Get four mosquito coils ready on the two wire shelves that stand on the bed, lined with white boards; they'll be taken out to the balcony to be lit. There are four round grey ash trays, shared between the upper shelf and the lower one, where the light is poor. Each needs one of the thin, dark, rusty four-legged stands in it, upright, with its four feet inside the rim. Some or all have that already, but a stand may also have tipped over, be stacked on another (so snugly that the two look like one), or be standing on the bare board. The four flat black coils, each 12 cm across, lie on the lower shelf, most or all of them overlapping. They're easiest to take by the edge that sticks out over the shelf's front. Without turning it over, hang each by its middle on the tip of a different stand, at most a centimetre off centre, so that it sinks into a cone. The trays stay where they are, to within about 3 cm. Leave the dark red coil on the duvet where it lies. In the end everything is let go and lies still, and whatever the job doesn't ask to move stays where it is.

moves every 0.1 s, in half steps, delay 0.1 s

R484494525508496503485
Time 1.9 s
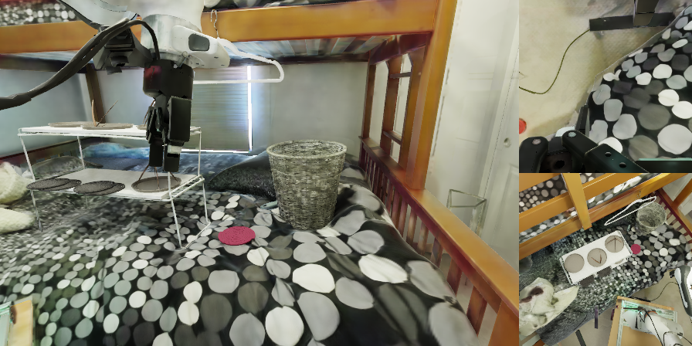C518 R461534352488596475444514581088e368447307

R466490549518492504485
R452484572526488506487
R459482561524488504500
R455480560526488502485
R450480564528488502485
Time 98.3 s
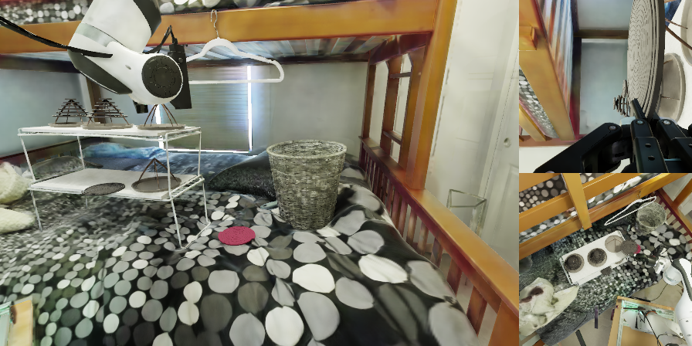C518 R415500447449505586502600495005e370447315

R555510539498506506496
R550514530498506506496
R546514526498504506496
R542516524498504504496
R542516524496504504496
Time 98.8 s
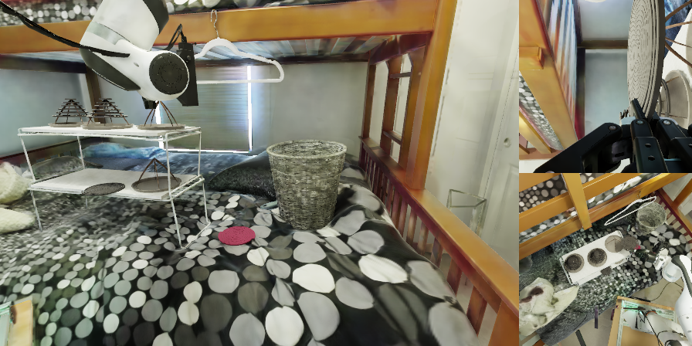C518 R419498452452504588499600495005e373447317

R542516524496504504496
R542516524498504504496
R539518519
R535522515
R533524511
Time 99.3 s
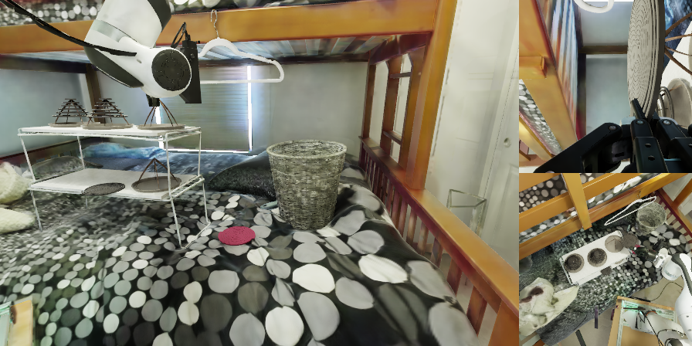C518 R421497454454504589499600495005e375447318

R531524509
R527522508
R520516506
R508510503
hold
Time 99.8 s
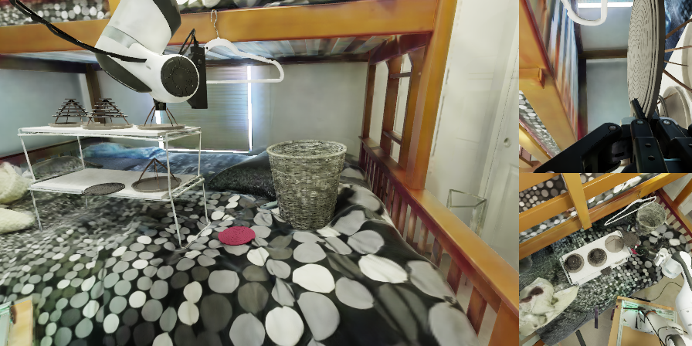C518 R426500456455504589496600494005e378447321

R492498497
R492498495
R493498493
R495500492
R495500492
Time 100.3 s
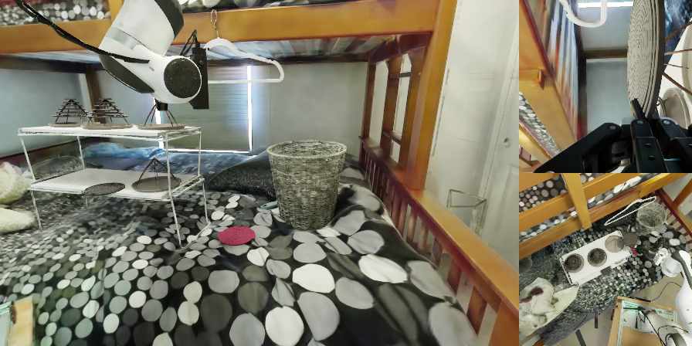C518 R426500457455504589497600494005e379447321

R495498492
R497498492
R497498494
R499500494
R499502494
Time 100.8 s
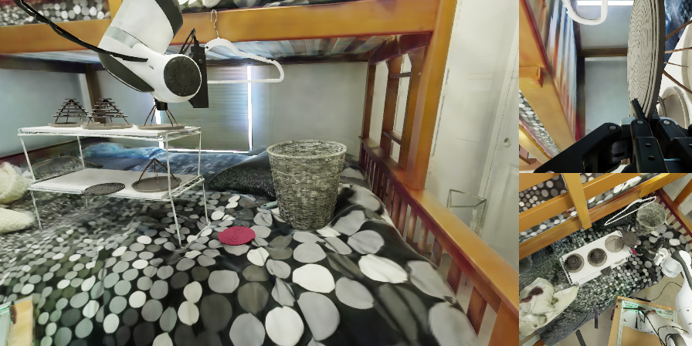C518 R426500456454504589498600494005e379447321

R499502494
R498504496
hold
hold
hold
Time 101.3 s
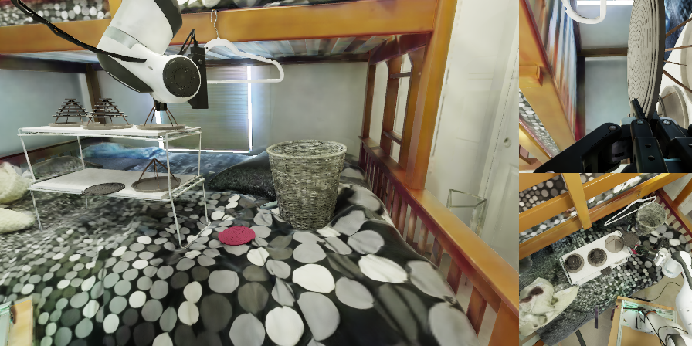C518 R425500456454504589498600494005e378447321

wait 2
R482500525498506502496
R462502547498510500496
R449504562498514500496
R437506575498516500496
R435508577498518498496
R444508572498518498496
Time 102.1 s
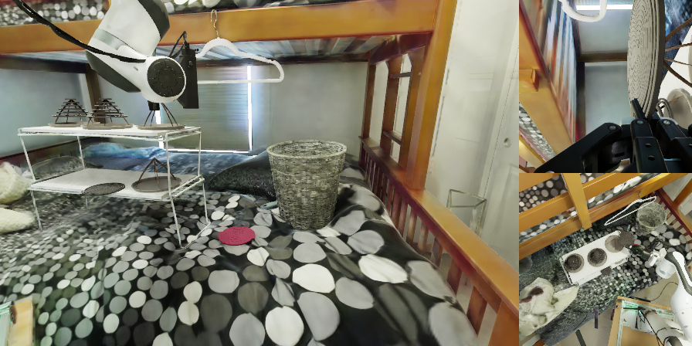C518 R418500463458505590497600493005e376447321

R452510570498518498496
R458510573498516498496
R475506558498514498496
R486506551500510500496
R496510546500508500496
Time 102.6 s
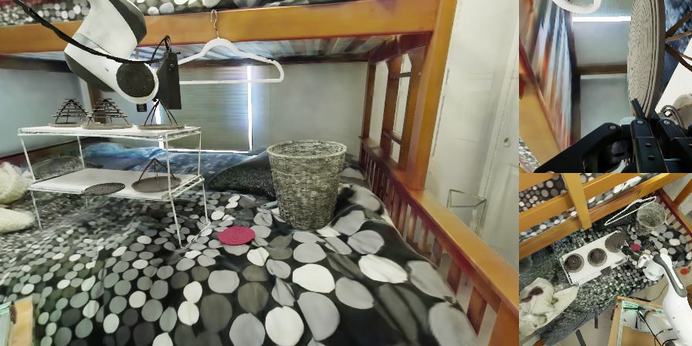C518 R408502472464507593498600492005e373447322

R505518541500506502496
R505524537
R505534533
R506538529
R504532526
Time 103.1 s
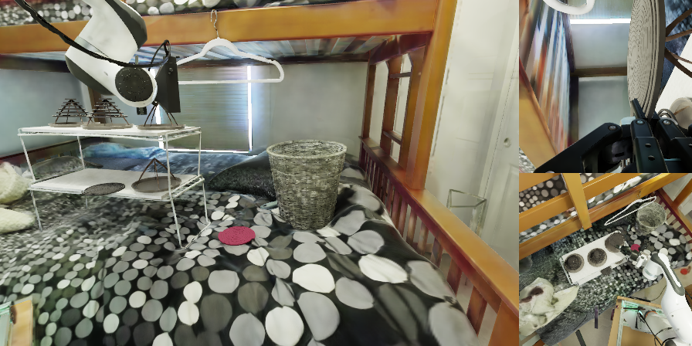C518 R407506475465507593498600492005e375447324

R502530524
R500526522
R498526522
R496526520
R496524518
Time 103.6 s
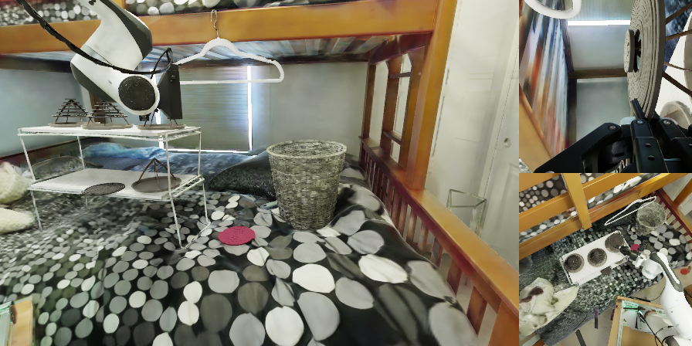C518 R408509475465507594498600492005e378447325

R496524518
R495526516
R495522516
R495516516
R495512516
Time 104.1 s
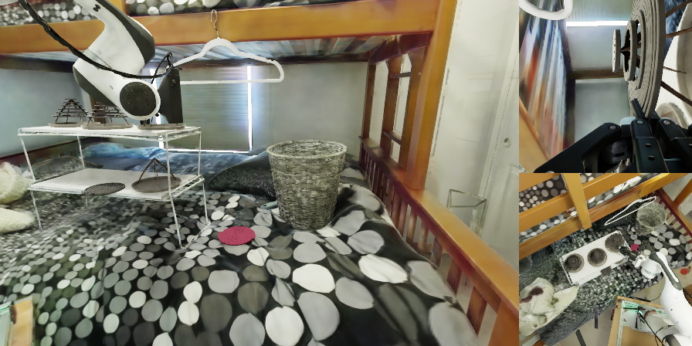C518 R408512476466507594498600492005e379447326

R495510514
R495508514
R495508514
R495510514
R499508510
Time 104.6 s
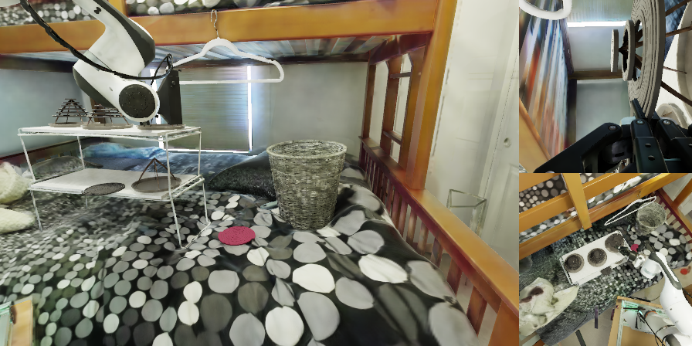C518 R407513476466506594497600492005e380448327

R501506508
R503500506
R505496506
R504494504
R502494504
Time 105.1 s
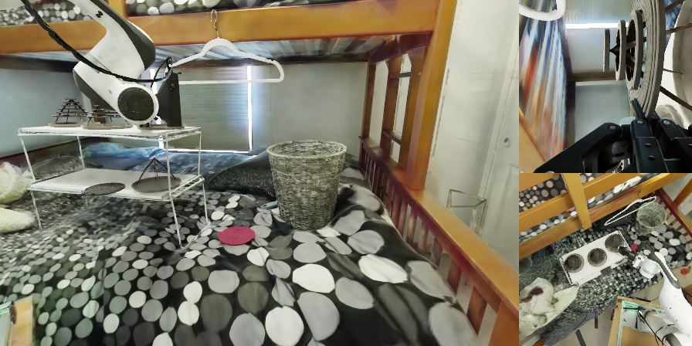C518 R407514477467507594497600492005e380448328

hold
hold
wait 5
R500478500
R502456502
R500448504
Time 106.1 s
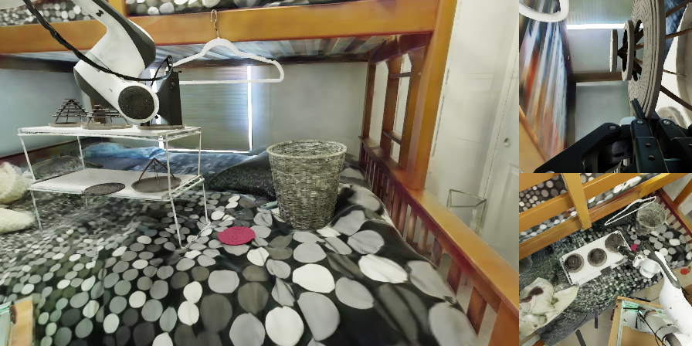C518 R408513478467506594498600493005e380448328

R498450500
R492468495
R491486491
R491506489
R493520489
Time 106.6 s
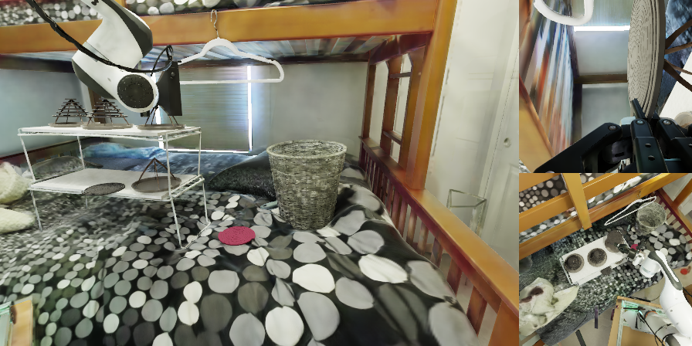C518 R408506480468505595497600494005e379448327

R495520488
R495526488
R495528488
R495530488
R495530488
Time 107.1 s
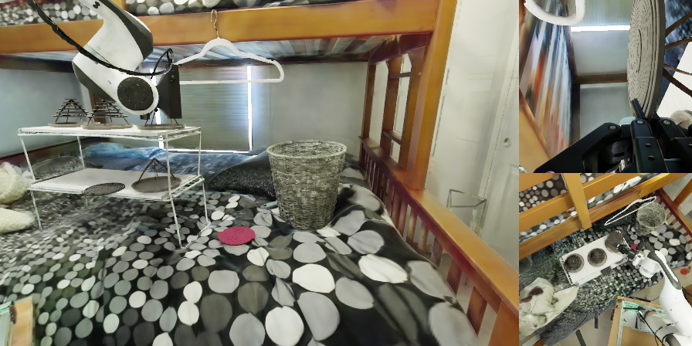C518 R408509480468506594496600493005e380448327

R495524488
R495522488
R495522490
R495518490
R495514490
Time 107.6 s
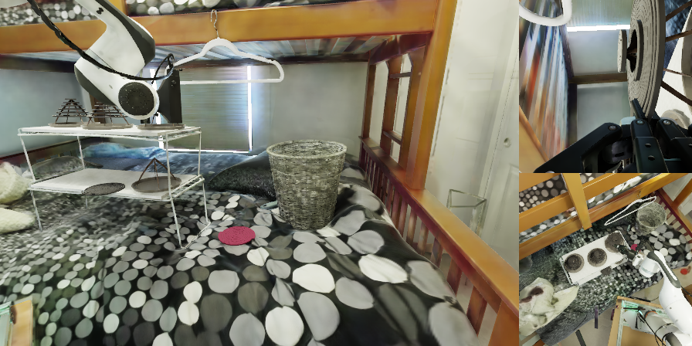C518 R408512479468507594496600491005e381448328

R495510490
R495506490
R495502490
R495500492
R497496492
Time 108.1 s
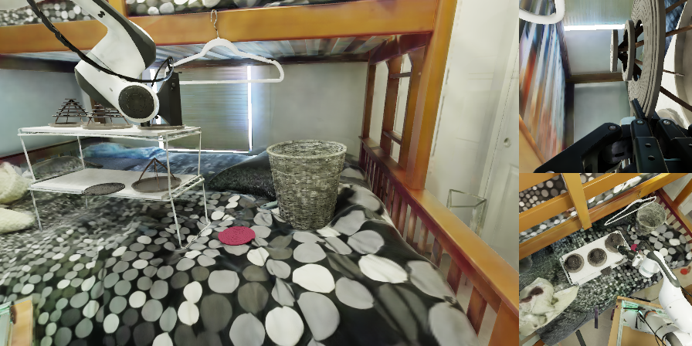C518 R407514479467507594497600491005e381448329

R499494494
R501494494
R502494494
R504494494
R504496496
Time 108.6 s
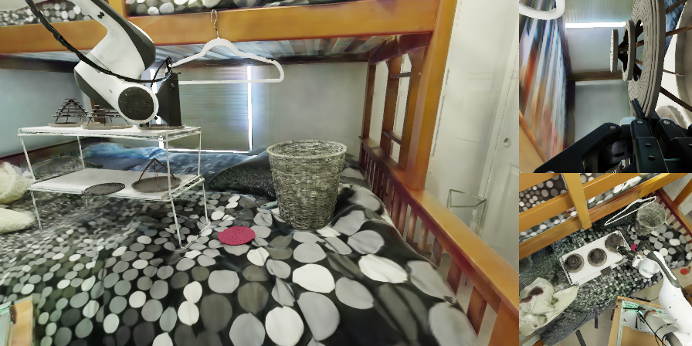C518 R406514478467507594497600492005e381448328

R504498498
hold
hold
hold
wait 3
R500500502500500500520
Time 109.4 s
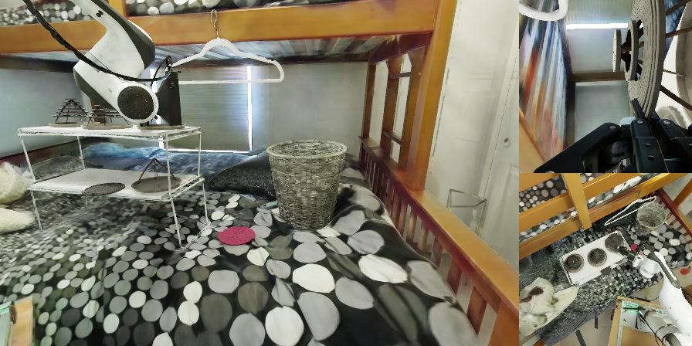C518 R407514478467507594498600492005e381448328

R500500502500500500520
R500500502500500500519
R500500502500500500509
hold
hold
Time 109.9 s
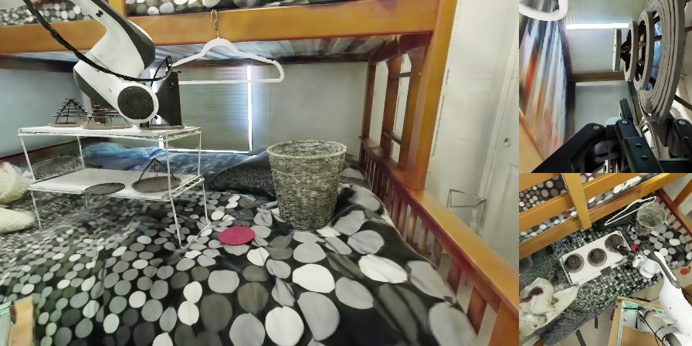C518 R407514478467507594498600492024e381448328

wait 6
R508496475
R519492447
R517488417
R513486395500498498500
R500488402
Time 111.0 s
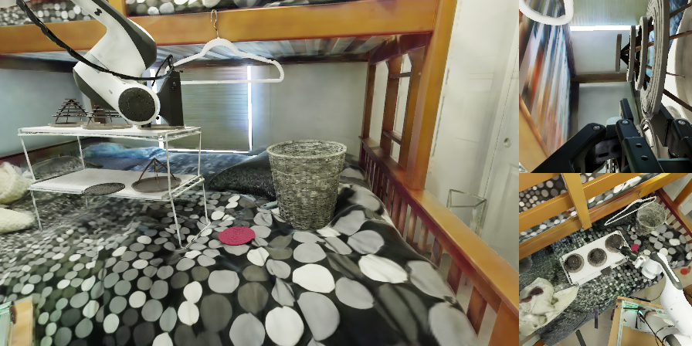C518 R411512472468504595497600495024e377447325

R481494398498494498500
R465500397498492498500
R457506394498490498500
R451520393498490498504
R449530395498490496500
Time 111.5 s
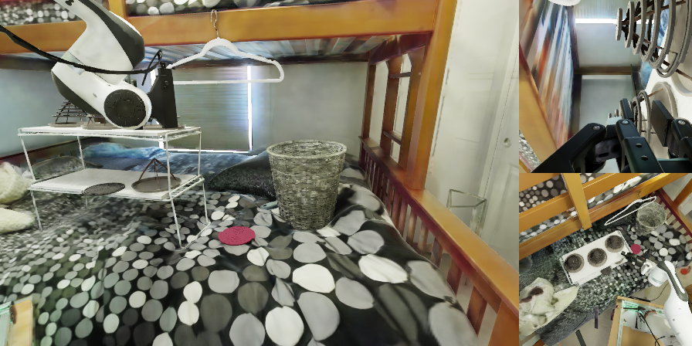C518 R408512458465503594499600497024e369447317

R448536405498490496500
R449552417498490496507
R450564428498490496507
R453574438500488496506
R455582444500488496507
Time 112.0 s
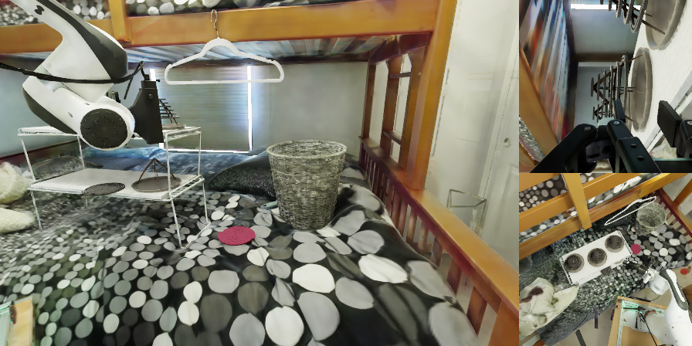C518 R401520444462503592500600497035e362448311

R458586450500488496507
R460590456500488498507
R470566469500490498500
R472568476500490500516
R472574480500488500516
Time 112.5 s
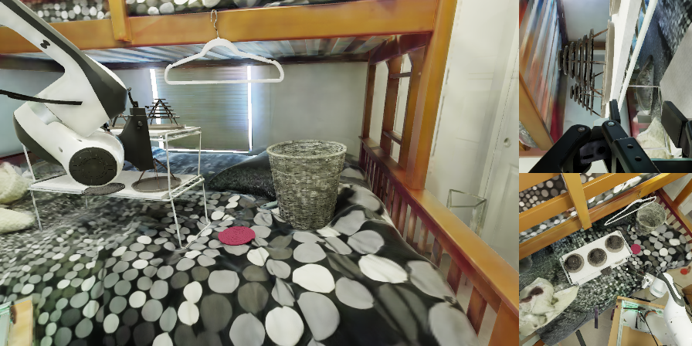C518 R394535436458503591501600497043e366447314

R468586477498488502514
R475570482500490502505
R479568486500490502519
R483562489500490502519
R485558491500490502517
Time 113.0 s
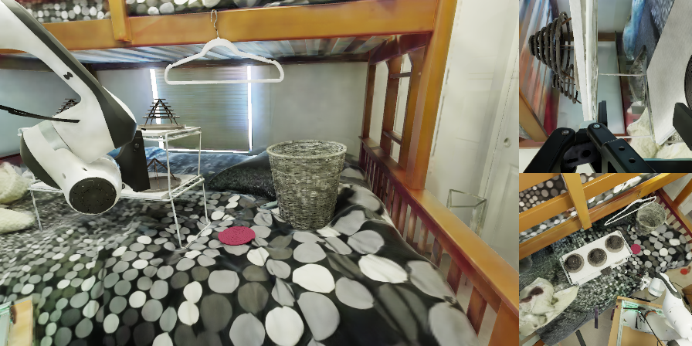C518 R390547434455503589500600496065e375447321

R487552493500490502508
R488544495500492500500
R492534499500492500500
R492526499502492500500
R494522499502492500500
